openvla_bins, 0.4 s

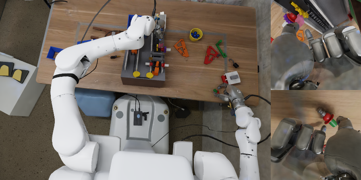R 509 7 1030, -26 8 96, -66 71 -24, 33, tips -63 -139 237, -59 -182 237, -29 -143 139, -8 -144 134, 11 -149 126. L 142 -282 934, 8 53 84, 4 -85 53, 19, tips -62 152 219, -61 180 220, -33 153 124, -12 156 120, 8 161 112. Camera 1037, 0 -20 -98

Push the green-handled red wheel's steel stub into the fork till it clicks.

125 127 134 128 128 128 97 128 128 128 128 128 128 128 128 128 128 128 128 128 128 128 128 128 128 128 128 128 59 128 128 128 128 128 128 128 128 128 128 128 128 128 128 128
